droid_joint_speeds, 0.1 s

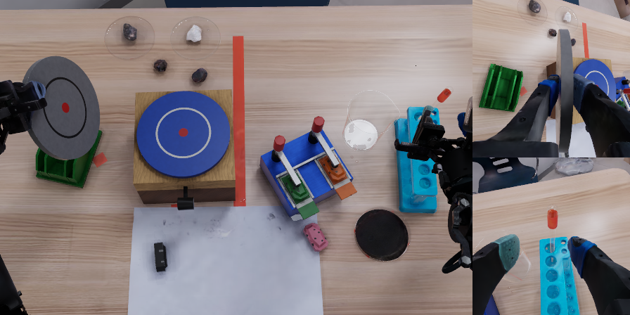R joints 1 46 -18 86 55 -14 -6, 380 -290 165, 91 -7 -42, -13 -99 -12, 45. L joints -20 -28 -23 88 -54 -10 80, 379 263 250, 70 -37 -61, -7 -89 45, 9. Camera 29 10 901, 36 0 -93, -1 -100 0

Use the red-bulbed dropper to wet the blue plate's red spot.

[-0.01, -0.02, -0.01, -0.01, 0.01, 0.05, 0.04, 0.53, -0.08, -0.62, 0.99, -0.19, 0.44, -0.32, -0.59, 1.00]
